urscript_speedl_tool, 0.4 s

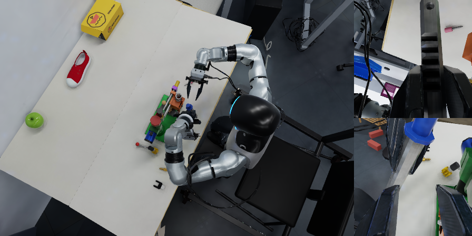R 65 940 321, -24 28 -93, -97 0 25, 30. L 63 957 262, 32 73 60, -94 33 10, 16. Camera 1159, 0 97 24, 100 0 0

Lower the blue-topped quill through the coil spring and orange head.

speedl(in_tool([0.000, 0.000, -0.001, 0.00, -0.01, 0.00]), a=5) # right
rq_move(161) # right
speedl(in_tool([0.037, 0.027, 0.029, -0.22, 0.25, 0.39]), a=5) # left
rq_move(255) # left
